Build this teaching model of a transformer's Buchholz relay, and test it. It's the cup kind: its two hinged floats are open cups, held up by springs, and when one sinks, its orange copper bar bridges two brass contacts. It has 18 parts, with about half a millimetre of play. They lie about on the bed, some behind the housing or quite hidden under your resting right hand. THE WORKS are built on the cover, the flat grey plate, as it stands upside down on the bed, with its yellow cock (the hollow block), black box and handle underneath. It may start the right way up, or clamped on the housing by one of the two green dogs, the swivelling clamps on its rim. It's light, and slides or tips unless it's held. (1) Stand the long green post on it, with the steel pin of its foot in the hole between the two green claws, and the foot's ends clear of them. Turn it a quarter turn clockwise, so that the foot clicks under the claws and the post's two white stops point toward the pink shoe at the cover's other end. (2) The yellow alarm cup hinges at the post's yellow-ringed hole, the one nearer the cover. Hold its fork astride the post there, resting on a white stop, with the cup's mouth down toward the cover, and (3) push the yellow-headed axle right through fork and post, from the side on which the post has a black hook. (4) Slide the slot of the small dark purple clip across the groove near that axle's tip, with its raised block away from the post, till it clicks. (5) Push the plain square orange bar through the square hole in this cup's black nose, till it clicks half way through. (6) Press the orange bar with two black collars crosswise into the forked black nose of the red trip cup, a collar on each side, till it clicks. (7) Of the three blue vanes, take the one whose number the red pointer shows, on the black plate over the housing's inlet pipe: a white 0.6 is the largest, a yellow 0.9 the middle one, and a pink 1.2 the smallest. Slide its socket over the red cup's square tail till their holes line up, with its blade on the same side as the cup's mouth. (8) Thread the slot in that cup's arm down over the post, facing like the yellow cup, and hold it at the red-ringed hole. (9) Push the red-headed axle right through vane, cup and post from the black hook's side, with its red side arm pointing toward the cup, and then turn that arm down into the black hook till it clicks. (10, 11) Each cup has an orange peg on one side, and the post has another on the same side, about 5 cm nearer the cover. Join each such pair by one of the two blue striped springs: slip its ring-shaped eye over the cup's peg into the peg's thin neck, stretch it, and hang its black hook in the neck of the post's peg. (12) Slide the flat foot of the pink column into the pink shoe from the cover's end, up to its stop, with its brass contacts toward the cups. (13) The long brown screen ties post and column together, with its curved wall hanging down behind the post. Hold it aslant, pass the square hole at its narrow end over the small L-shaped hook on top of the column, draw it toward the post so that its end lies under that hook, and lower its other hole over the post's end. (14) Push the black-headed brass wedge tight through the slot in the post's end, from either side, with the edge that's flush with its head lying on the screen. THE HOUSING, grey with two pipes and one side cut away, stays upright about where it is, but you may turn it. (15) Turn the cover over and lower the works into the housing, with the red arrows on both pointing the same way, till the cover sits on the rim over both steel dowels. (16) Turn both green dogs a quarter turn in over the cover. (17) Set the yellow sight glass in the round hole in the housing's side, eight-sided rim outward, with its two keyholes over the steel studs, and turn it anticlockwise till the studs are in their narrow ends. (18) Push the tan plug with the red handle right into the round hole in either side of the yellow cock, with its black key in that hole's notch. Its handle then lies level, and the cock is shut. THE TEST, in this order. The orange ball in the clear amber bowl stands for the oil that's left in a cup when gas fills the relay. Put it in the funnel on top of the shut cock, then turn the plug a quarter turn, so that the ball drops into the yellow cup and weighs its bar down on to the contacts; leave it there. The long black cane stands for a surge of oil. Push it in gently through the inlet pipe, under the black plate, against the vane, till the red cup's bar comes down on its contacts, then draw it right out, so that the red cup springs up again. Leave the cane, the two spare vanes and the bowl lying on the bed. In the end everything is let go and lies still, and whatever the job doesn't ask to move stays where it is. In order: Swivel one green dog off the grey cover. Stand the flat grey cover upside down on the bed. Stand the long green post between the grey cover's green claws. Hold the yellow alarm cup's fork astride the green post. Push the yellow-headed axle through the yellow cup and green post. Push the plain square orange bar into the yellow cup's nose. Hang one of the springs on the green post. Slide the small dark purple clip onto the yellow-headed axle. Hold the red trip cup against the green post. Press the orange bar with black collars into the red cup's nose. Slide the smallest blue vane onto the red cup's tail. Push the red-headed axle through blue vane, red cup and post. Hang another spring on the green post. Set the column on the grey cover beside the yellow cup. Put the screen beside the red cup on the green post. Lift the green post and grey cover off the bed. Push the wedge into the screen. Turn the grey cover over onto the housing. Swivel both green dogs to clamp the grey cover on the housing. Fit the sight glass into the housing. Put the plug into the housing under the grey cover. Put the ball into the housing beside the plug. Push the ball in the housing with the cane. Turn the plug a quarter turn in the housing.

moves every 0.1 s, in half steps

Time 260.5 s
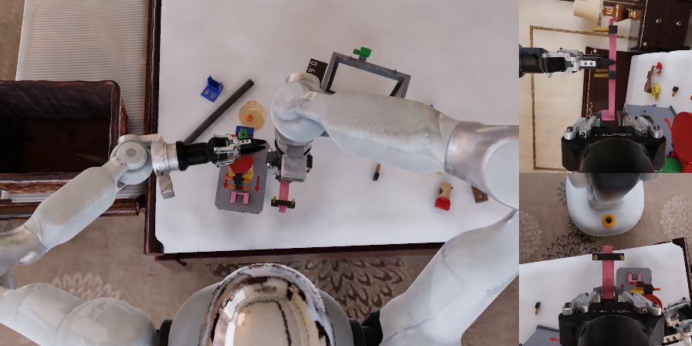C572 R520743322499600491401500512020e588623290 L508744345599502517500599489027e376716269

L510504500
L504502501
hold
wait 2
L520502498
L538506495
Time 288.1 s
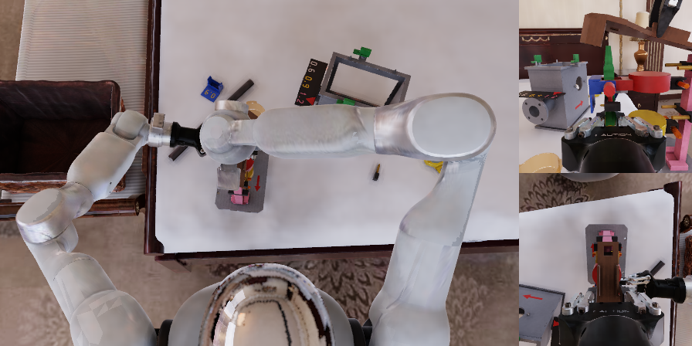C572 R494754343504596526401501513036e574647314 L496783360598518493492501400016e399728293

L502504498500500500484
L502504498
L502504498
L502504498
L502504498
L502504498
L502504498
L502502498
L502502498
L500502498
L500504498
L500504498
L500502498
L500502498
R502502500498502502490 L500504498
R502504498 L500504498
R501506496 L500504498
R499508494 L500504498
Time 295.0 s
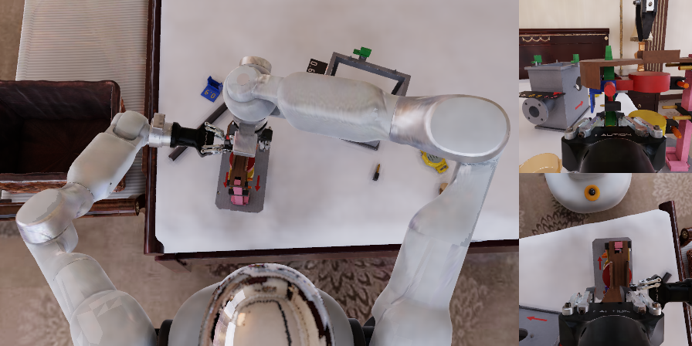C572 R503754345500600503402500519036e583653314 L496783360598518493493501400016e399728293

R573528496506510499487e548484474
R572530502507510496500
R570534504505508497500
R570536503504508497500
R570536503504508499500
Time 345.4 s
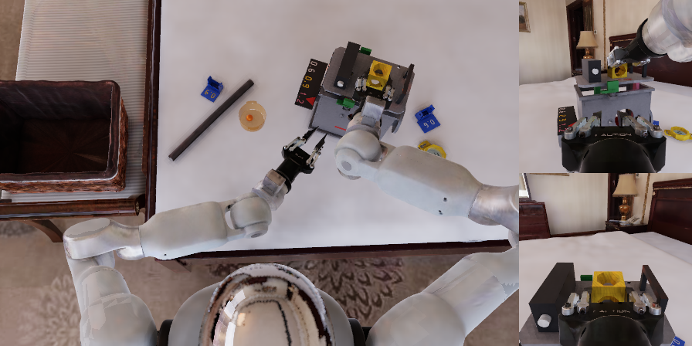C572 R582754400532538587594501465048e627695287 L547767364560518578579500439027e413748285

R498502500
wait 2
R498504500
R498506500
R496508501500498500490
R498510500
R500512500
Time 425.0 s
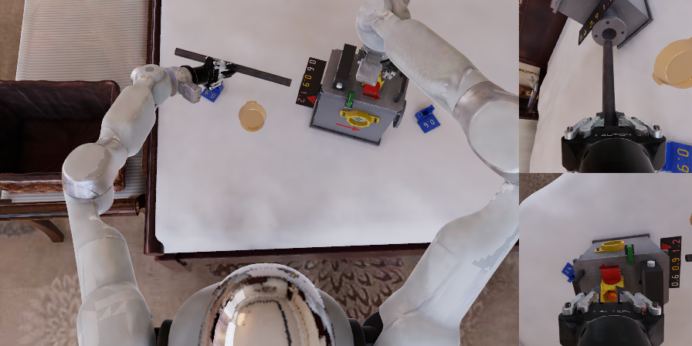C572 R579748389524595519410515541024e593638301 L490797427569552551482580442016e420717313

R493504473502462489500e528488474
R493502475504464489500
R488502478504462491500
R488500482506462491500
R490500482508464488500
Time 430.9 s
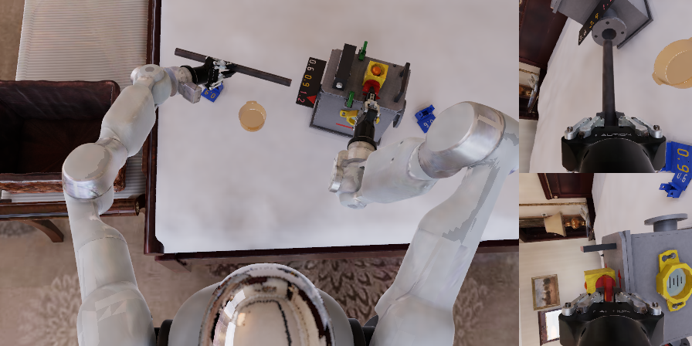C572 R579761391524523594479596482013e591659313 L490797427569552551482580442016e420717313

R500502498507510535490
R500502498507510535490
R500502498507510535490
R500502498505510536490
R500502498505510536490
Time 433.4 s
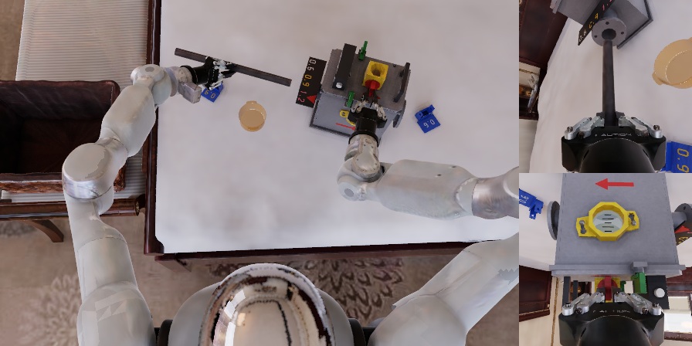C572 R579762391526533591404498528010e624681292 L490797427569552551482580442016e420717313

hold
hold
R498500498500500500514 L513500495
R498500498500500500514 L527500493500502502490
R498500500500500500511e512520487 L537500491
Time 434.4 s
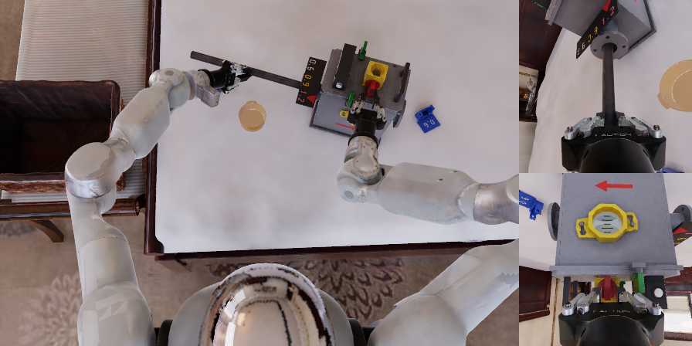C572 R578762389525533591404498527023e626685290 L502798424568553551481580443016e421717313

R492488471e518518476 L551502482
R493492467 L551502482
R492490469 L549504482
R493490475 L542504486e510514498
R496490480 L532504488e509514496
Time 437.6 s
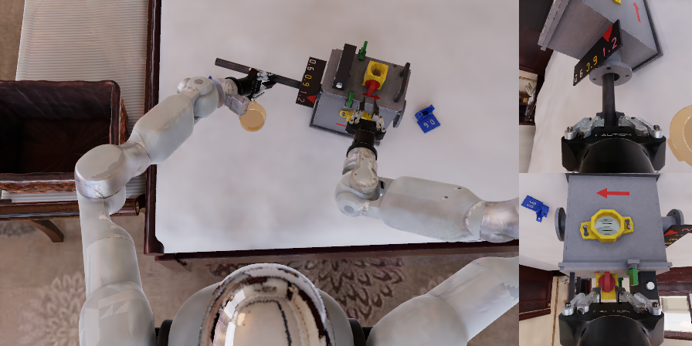C572 R576759382526533591404498528023e630691283 L520799419568553551481580443016e425719314

L511498494
L509500496
L507500496
L507500496
L507500495
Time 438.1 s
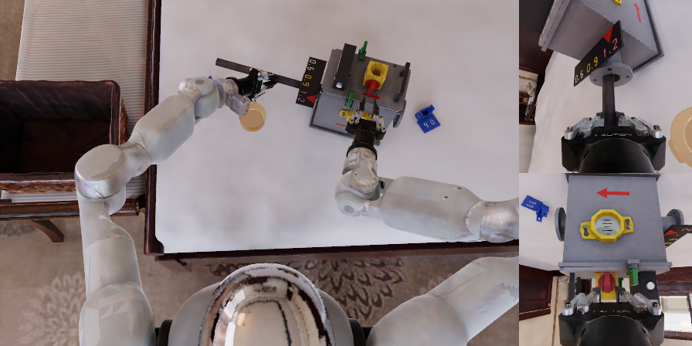C572 R576759382526533591404498528023e630691283 L520798419568553551481580443016e425719314

L507500495
L507500495
L507502495
L507502495
L505500497
L505502497
L505502497
L505500495
L505500495
L507502495
L509502496
L511502494
L511500494
L511500494
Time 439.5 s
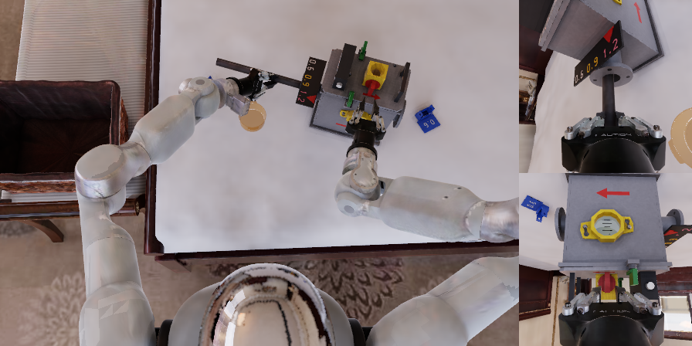C572 R576759382526533591404498528023e630691283 L520798419568553551481580443016e425719314

L511500494
L511500494
L511500494
L511500494
L511500494
L511500494
L511500494
L511500494
L511500494
L511500494
L511500494
L511500494
L500502498500504500490
L488502500
L478502504
L469502508500502500490
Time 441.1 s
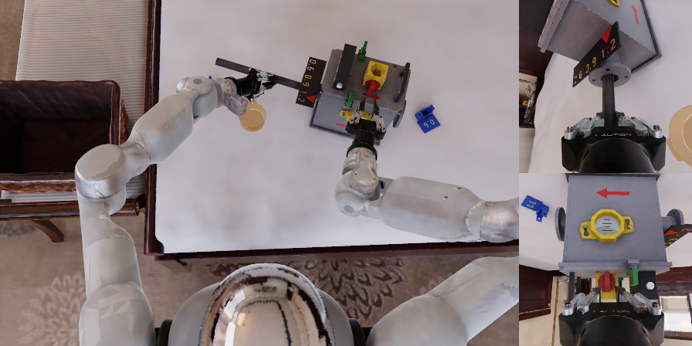C572 R576759382526533591404498528023e630691283 L520799418569552549480580443016e425719314

L445500519
L422498530
L405498537
L407496537
L436496527
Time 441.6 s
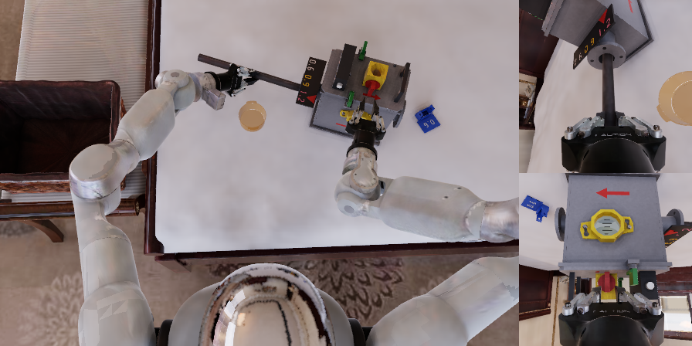C572 R576759382526533591404498528023e630691283 L505799422570552548479580443016e423718313

L436494529
L428492528
L434494529
L441494522502492502490
L446492515502492502490
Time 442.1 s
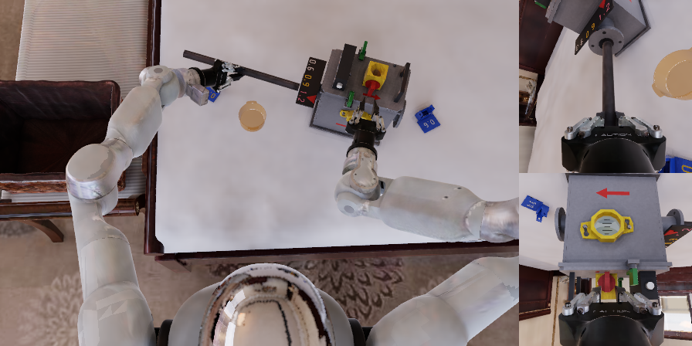C572 R576759382526533591404498528023e630691283 L494798425570552549480580443016e420718312

L444500503491482496490
L455508490480474490490e451514469
L471514475475472487490e450520465
L473512475475470487490
L470512473475472487490
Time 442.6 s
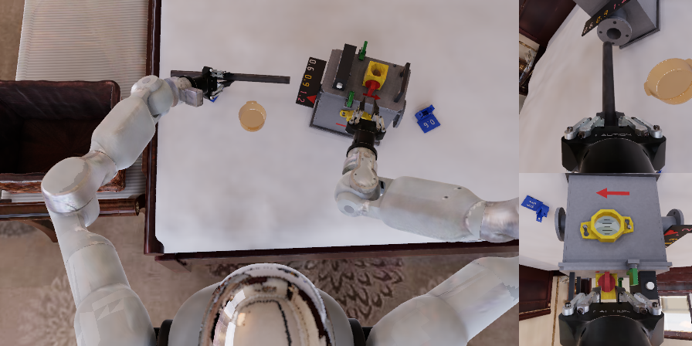C572 R576759382526533591404498528023e630691283 L487801420563556553501568427016e410720306

L470514473475474485490
L471516475474476483490
L469516476474478481490
L465516478475476487490
L463520479475472495490
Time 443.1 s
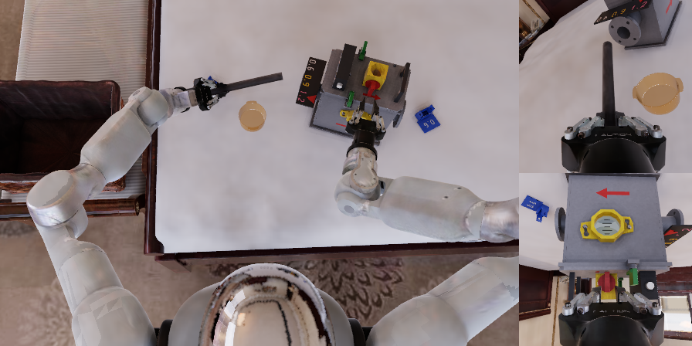C572 R576759382526533591404498528023e630691283 L483804413560560552526547416016e404723300

L471516475473470497490
L475514474473470497490
L471514477473470499490
L471514477473470499490
L471514479475470499490e490514482
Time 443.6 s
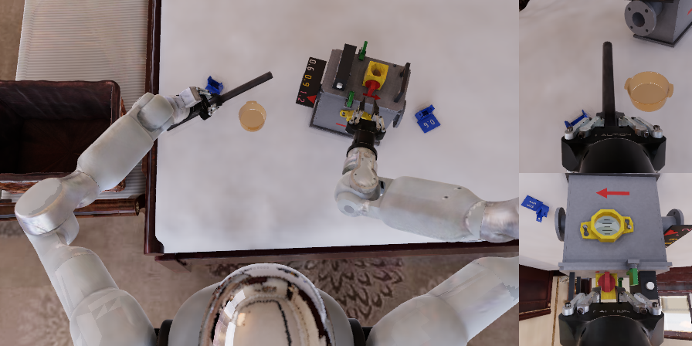C572 R576759382526533591404498528023e630691283 L479808406548572550549525416016e400724297

L471516479475470499490e495516485
L473516479475470499490
L472516481475470499490
L474516483475470499490
L476518482478472500490
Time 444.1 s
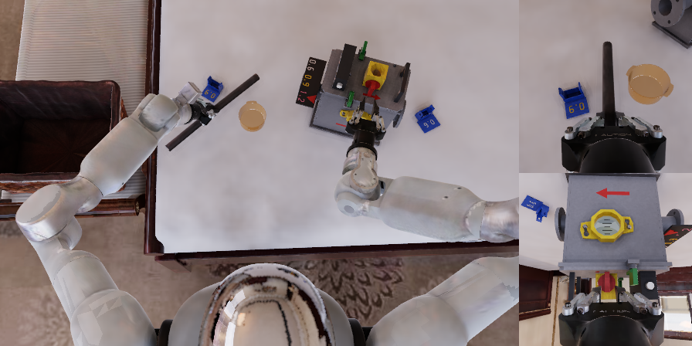C572 R576759382526533591404498528023e630691283 L475812400537582543569506428016e400727295

L484524489486482501490
L485530497494490499490e502492508
L482530500496492501490e500484512
L476524505
L481516508
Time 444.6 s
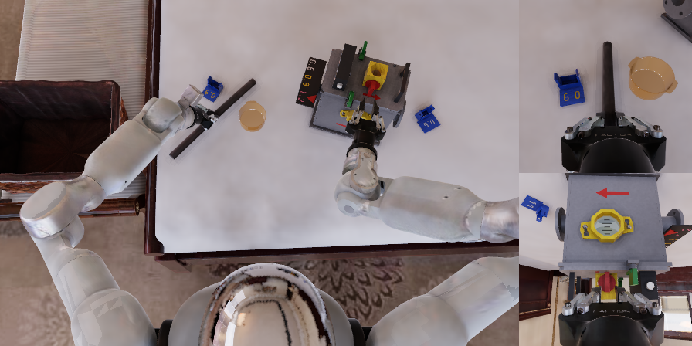C572 R576759382526533591404498528023e630691283 L475818399535584541574502432016e401726296

L485516505
L484512503
L484514503e498482511
L484514503e499478515
L479512506
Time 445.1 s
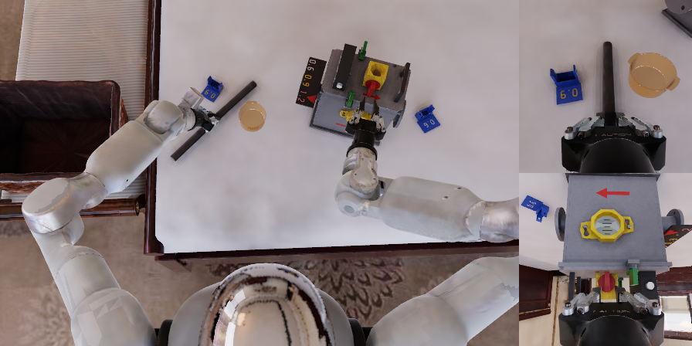C572 R576759382526533591404498528023e630691283 L475821399536584541574502432016e402725298

L481508508
L483506505
L482506503
L482504503
L482504503
L482504503
L482504503
L482504503
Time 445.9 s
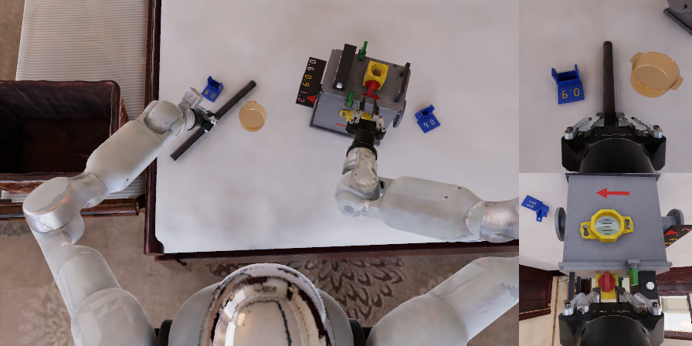C572 R576759382526533591404498528023e630691283 L474822399535584541574502433016e402725298

L486504503
L490502502
L494502501
L494502501
L494502499
L496500499
L496500501
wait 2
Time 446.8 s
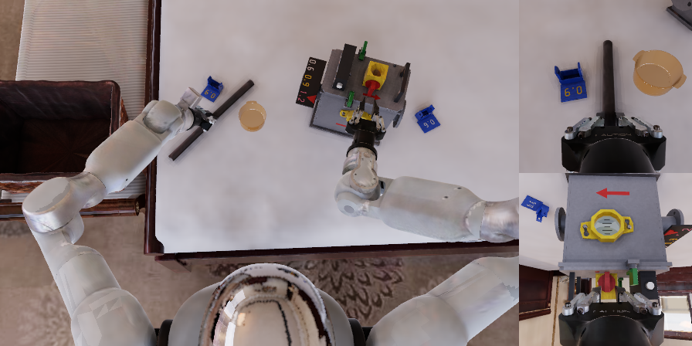C572 R576759382526533591404498528023e631691283 L473822400534584542574503433016e402725298

R496496491500500500522 L498500500498500500522
R494494481500500500522 L498500500498500500522
R491492475500500500516 L498500500500500500519
R493492473500500500505 L502498500502500500506
R491492473 Le498480511
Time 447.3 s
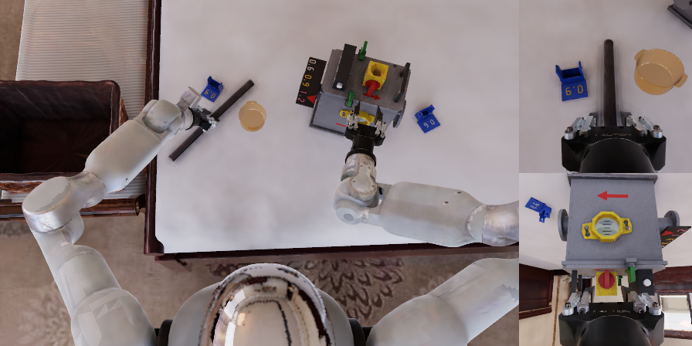C572 R575757377526533591404498528045e631691282 L473822399534584541574502433037e402724298

R493492473 Le498476513
R493492475e509510484 L489482496
R493492475e509512484 L484466489
R493494473 L480452483
R491492473 L484446481
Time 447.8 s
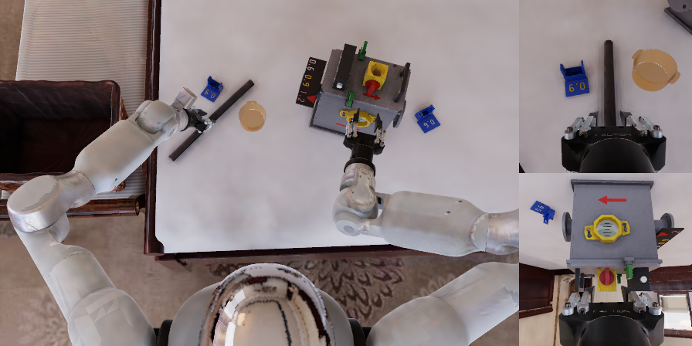C572 R574755371526533591404498528045e633692279 L469817396534585541574503433037e397718297

R491492477 L486444482e465458489
R492496479 L489448484e470454492
R495498483 L487454488
R498500488 L495474493
R499502496e504510489 L495480495
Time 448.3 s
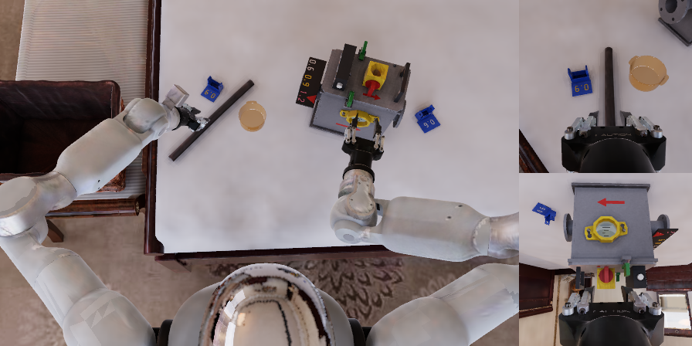C572 R572753367526533591404498528045e633692278 L467807393534584541574503433037e390711294

Re504512489 L496478493e490470502
L493476493e488464502
L493478497
L495482497
L497484495
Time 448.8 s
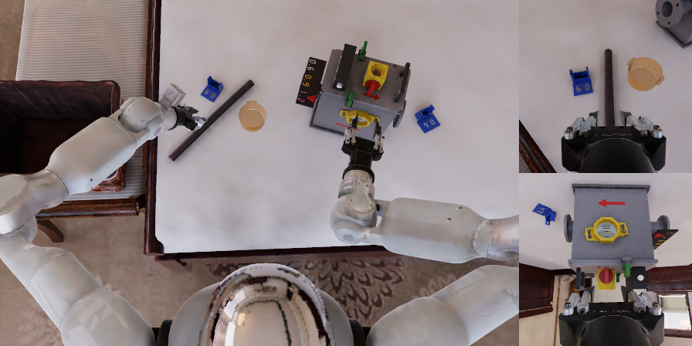C572 R572754367526533591404498528045e633694277 L465803391534584541574503433037e388705294

L497484495e495472503
L497484496e495466507
L496488501
Re502506491 L498494500
Re502506491
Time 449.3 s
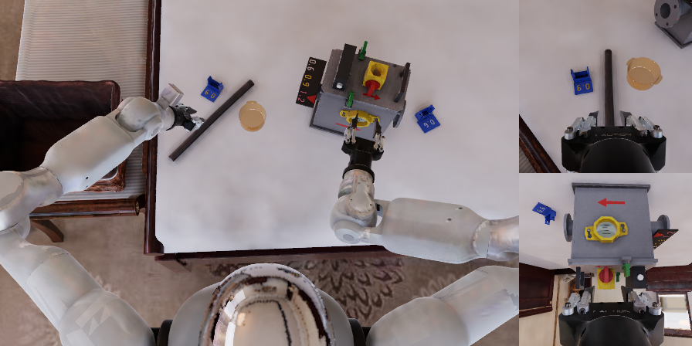C572 R572754367526533591404498528045e633694277 L464801390534585541574503433037e387701294

L502496502
L502496502
L502496502
hold
hold
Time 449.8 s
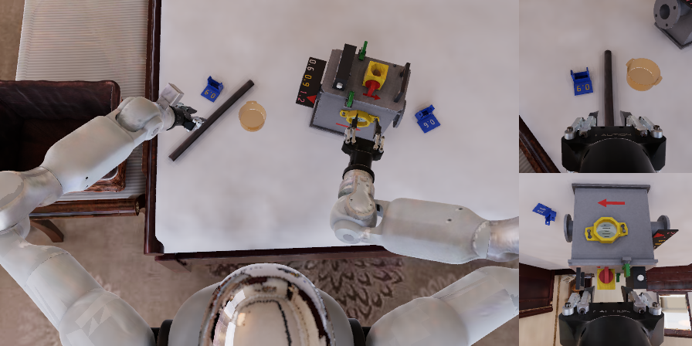C572 R572754367526533591404498528045e634695277 L464801390534584541574503433037e387701294

hold
hold
hold
hold
hold
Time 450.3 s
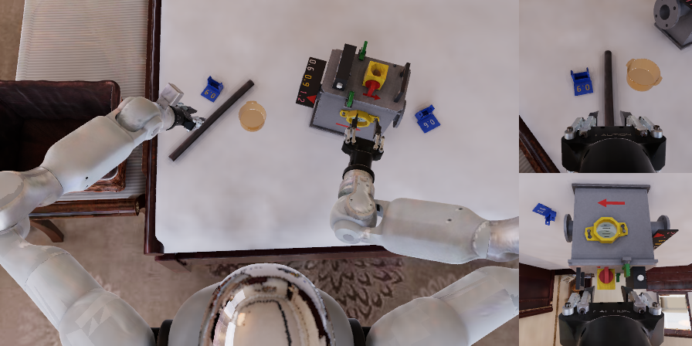C572 R572754367526533591404498528045e634695277 L465801390534584541574503433037e387701294

hold
hold
hold
hold
hold
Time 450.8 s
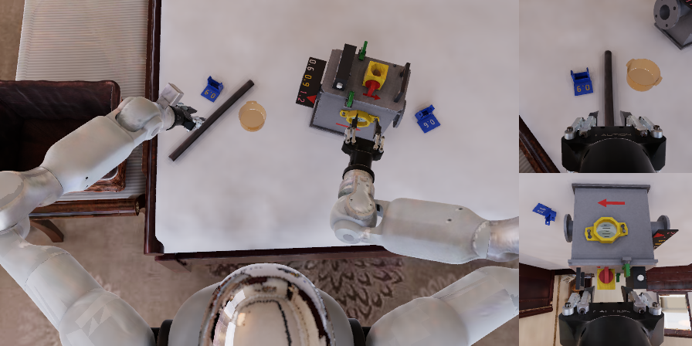C572 R572754367526533591404498528045e634695277 L465801390534584541574503433037e387701294

done
